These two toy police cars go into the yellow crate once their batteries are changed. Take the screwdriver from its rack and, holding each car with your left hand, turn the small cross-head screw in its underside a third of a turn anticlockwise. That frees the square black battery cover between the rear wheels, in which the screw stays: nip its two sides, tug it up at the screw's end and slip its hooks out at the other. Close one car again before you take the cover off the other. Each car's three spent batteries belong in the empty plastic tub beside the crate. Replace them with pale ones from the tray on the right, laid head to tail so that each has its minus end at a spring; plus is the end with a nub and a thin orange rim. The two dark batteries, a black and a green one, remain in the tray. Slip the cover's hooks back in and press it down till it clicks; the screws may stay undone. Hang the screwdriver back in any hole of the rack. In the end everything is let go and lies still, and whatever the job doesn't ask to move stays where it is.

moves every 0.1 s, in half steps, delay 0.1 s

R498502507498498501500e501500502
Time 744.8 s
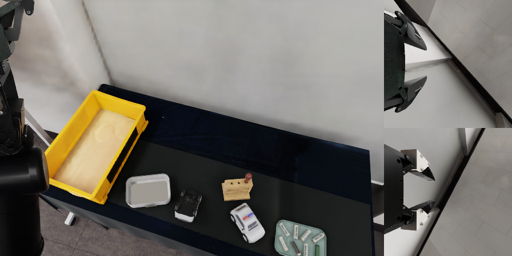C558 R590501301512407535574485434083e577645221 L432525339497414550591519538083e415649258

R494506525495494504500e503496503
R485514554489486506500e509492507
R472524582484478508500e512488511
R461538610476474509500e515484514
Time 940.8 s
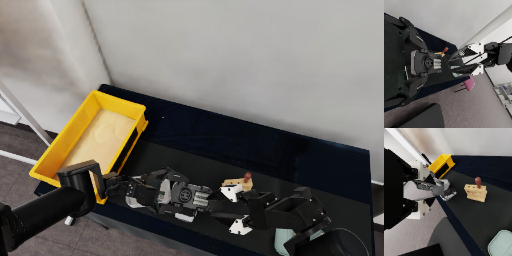C558 R510711316436571529517550415047e585645210 L498719326584555505476544413076e404636271

R472486510492540556490e414556431
R497498503491536546490e427542437
R506502500494526530490e450524456
R506508498496512512490e477510478
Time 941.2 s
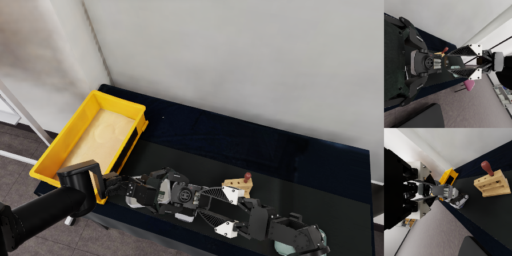C558 R504708318423547544479546414047e571655199 L498719326584555505476544413076e404636271

hold
R501498504
R503498503
R503498503
hold
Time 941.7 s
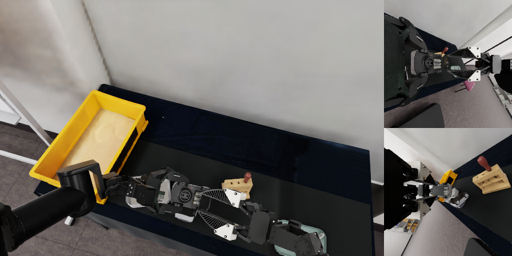C558 R505708318423545546475544414047e569656197 L498719326584555505476544413076e404636271

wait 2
R499502503
R497506503
R498510505499500498490
R495510504
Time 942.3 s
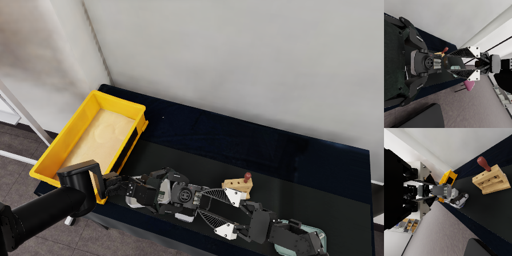C558 R505709319423545546475544414047e568656197 L498719326584555505476544413076e404636271

R493508505499498498490
R495510504
R497510503
R499510503
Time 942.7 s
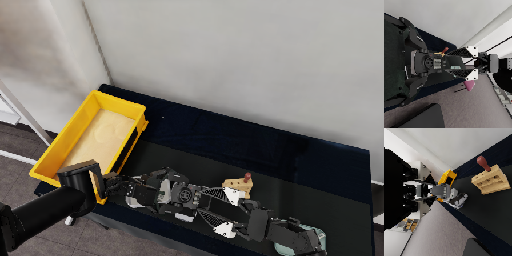C558 R504710320423546545475544414047e568656199 L498719326584555505476544413076e404636271

R501510502
R505508502
R503508501
R503508501
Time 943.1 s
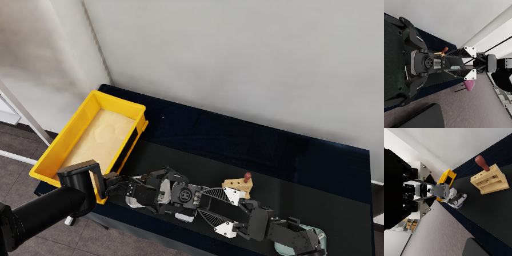C558 R505712320423546545476544414047e568656200 L498719326584555505476544413076e404636271

R503508501
R503508501
R503506501
R502506499
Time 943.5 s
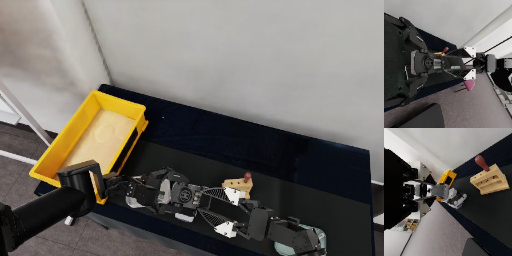C558 R505712320423545545476544414047e568655201 L498719326584555505476544413076e404636271

R502506499
R502506499
R502506499
R502504499
R502504499
R502504499
R502504499
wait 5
R498504501496506489490
R495508504494510477490
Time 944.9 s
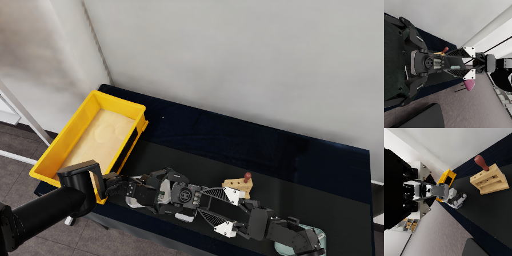C558 R505713321424547545476544414047e568656200 L498719326584555505476544413076e404636271

R491504503493514475490
R491502503493514475490
R491502503493514475490e494502494
R491504503493512475490e498500505 L497502503
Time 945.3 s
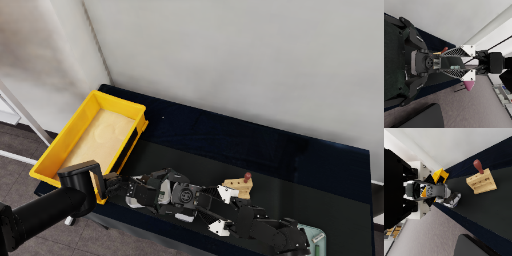C558 R504715322439562549476544414047e564657197 L498718325584554504476544413076e404636271

R491504503493510475490 L497502503
R492504507493512475490 L497502503
R492504507493514475490 L497502503
R492504507493514475490e483498542 L497502503
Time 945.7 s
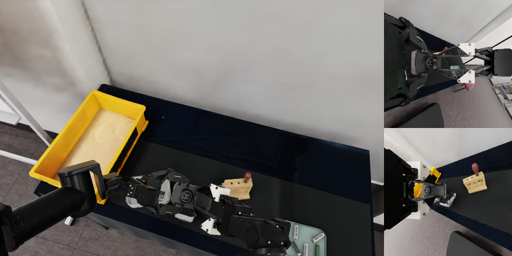C558 R503717323456575550477544413047e560658199 L499718325584554504476544413076e404636271

R493500505495508487490e499496532 L495502504
R495496504 L495502504
R496496501500498500514 L497502503
R498496501500498500506 L497502503
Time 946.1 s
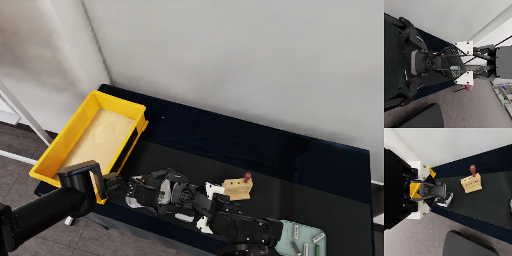C558 R502718324466580550476544413047e558658204 L498718325584554504476544413076e404636271

R498496501
R492496501 L505498496
R491496499 L507496495
R491496499 L507496495
R492484496499502496500 L505498496
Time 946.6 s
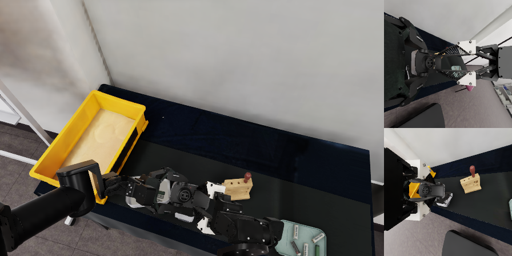C558 R503718324466580550476544413052e558658204 L497719326583555505476544413076e404636271

R495474491497506491500
R490478495498504494500
R492488501500504494481e508492529
R509500501497506486481e512490538
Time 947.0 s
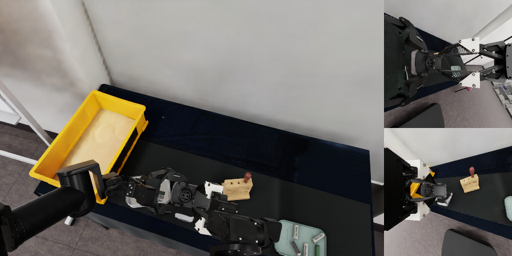C558 R503715322471583549475543413051e557657206 L498719326584555505476544413076e404636271

R506496504500502487484
R498494507501500496492
R496506506
R494514508
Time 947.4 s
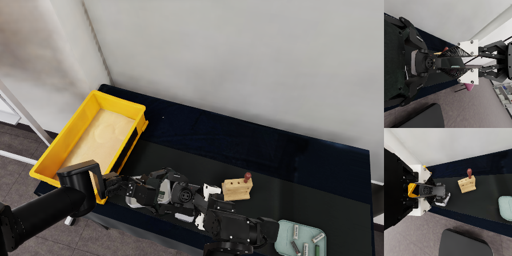C558 R504716322477585548476543413034e558656211 L498719326584555505476544413076e404636271

R494512508
R496508508e512494515
R498506507e515494514
R504500505
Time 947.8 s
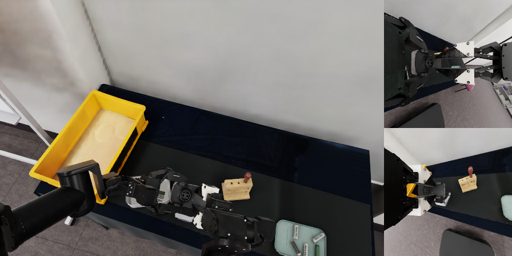C558 R502718323477585548475543413033e558656212 L498719326583555505477544413076e404636271

R506488498
R507480489
R503480490
R503480490502500499540
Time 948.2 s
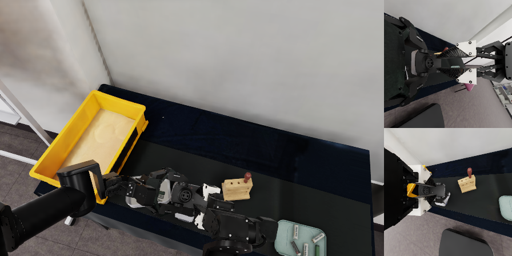C558 R503716323477585548476543413033e560655212 L498719326584555505476544413076e404636271

R506478487500500500540e525492506
R505474483501500502540e531490508
R506476494502498499527
R502486499502498499515
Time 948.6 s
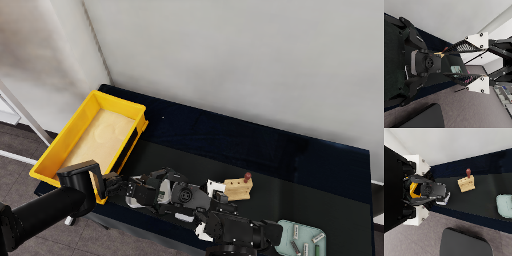C558 R505712320477585548475543413072e563654213 L498719326584555505476544413076e404636271

R500494500502500499508
hold
hold
hold
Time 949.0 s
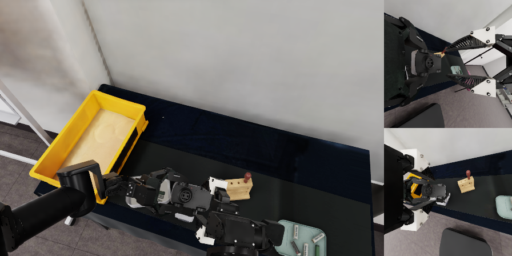C558 R505711320477584549476543413083e564654213 L498719326584555505476544413076e403636270

hold
L496494512497490497490e494500494
L482484540494470489490e475498483
L453472576491444486490e451492469
L417474593486426486490e433484456
L390480584483420489490e428476452
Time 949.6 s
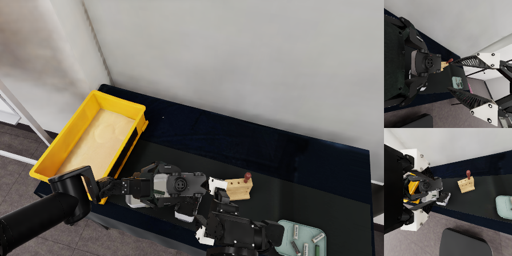C558 R505711320477584549476544413083e564654213 L491715337583549527507539408076e397635266

L375496560482424496490e430468453
L377504531482436502490e437464461
L402508505482454504490e453468470
L441504496489474504490e470478481
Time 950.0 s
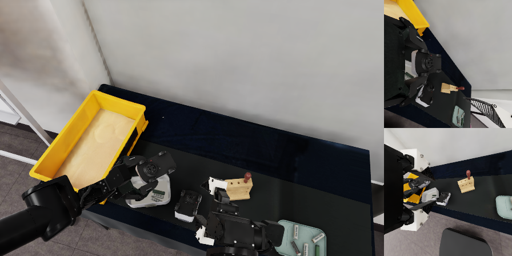C558 R505711320477584549476544413083e564654213 L466716348561554559553527420076e385630258

L478498497497490503490e487490492
L496494501
L499496503
L497498503
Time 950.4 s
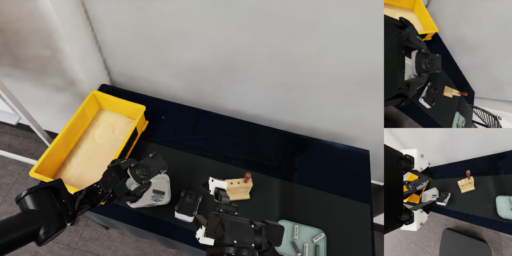C558 R505711320477584549476544413083e564654213 L461716347555557561559525423076e382627256

L497498503
L497498503
L497498503
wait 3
L489498512500496500490e501500502
L465498544499484503490e504502505
L430496582498468505490e508504512
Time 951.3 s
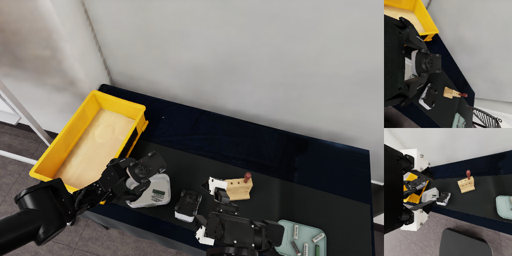C558 R505711320477584549476544413083e564654213 L459716349553557563561525425076e382627256

L397488611496456506490e512504517
L370484618492446507490e515504518
L351482613489438504490e518506521
L349482590485436499490e519504523
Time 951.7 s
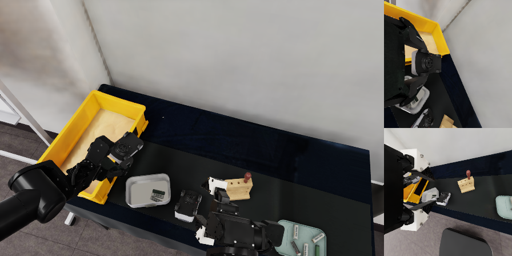C558 R505711320477584549476544413083e564654213 L437715370527563573582525448076e384628259

L355488562479436495490e519504525
L374492534474442492490e519502525
L403496507472448487490e519502525
L433498490472456482490e518500521
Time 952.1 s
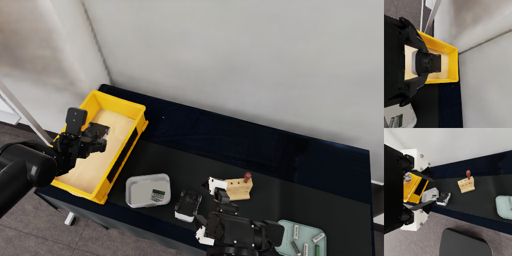C558 R505711320477584549476544413083e564654213 L409713380499575566597516484076e388629264

L458500479474466482490e516500520
L481498477477474483490e514500516
L493498481482482485490e511500513
L502498489490490489490e507500508
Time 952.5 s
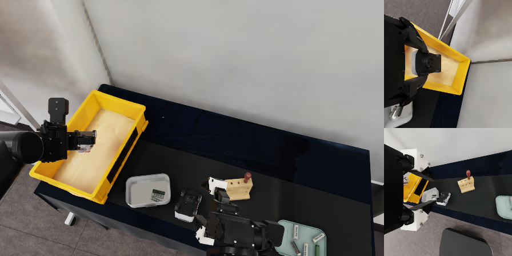C558 R505711320477584549476544413083e564654213 L401713375494586551600504505076e391629268

L501500496496496495490e501500502
hold
L504500501
L504500501
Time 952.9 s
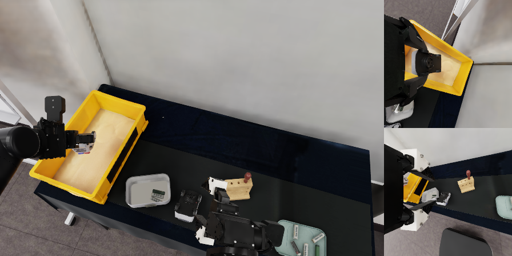C558 R505711320477584549476544413083e564654213 L401713374496588548600501508076e392629269

L504500501
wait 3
L496510499499492498490e506506500
L484534497496474495490e526518508
L476566485488454491490e551528518
L484596461479442488490e568532525
L504610435471440489490e575528526
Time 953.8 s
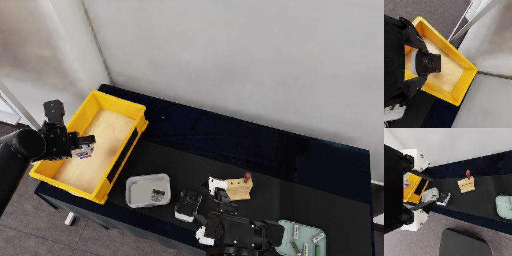C558 R505711320477584549476544413083e564654213 L399722372489590542595497530076e398632271

L523600422469452490490e568520523
L523566441478470493490e543512514
L508526474490486497490e517504505
L499504496
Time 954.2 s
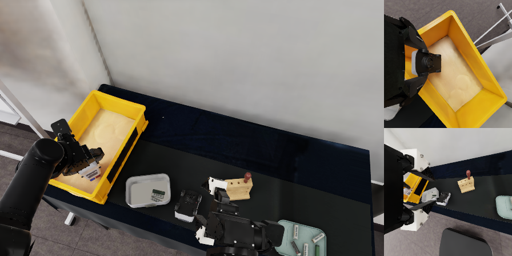C558 R505711320477584549476544413083e564654213 L402739360486597522583500556076e410636274

L497498503
hold
hold
hold
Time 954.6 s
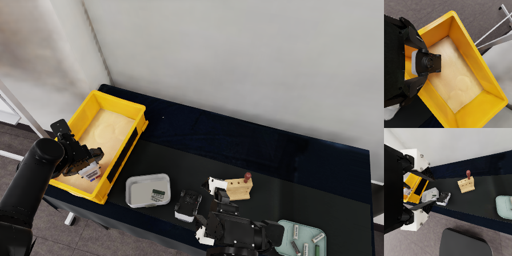C558 R505711320477584549476544413083e564654213 L402739360485597521582500557076e411636275

hold
L499512498
L499524498
L501518497
L499510498
L498508501
